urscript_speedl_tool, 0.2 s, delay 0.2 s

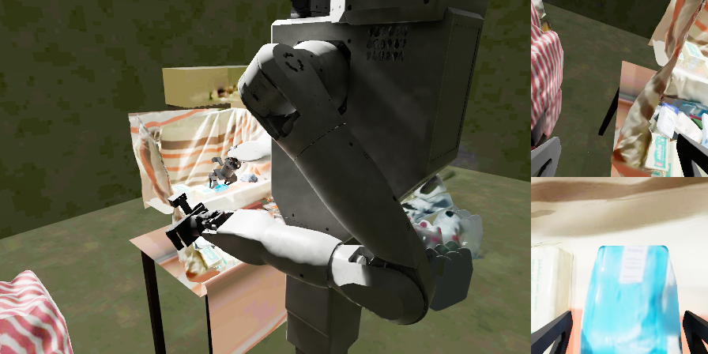R -229 613 1559, -47 83 31, 71 14 69, 87. L -249 483 906, -63 36 69, 62 -30 73, 89. Base. Head 0 54. Camera 644, 0 34 94, 100 0 0

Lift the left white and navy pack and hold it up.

speedl(in_tool([0.007, -0.002, -0.003, 0.00, 0.01, -0.01]), a=5) # right
rq_move(5) # right
speedl(in_tool([0.000, 0.000, 0.000, 0.00, 0.00, 0.00]), a=5) # left
rq_move(2) # left
set_base([0.000, 0.000, 0.00])
set_head([0.00, 0.00])
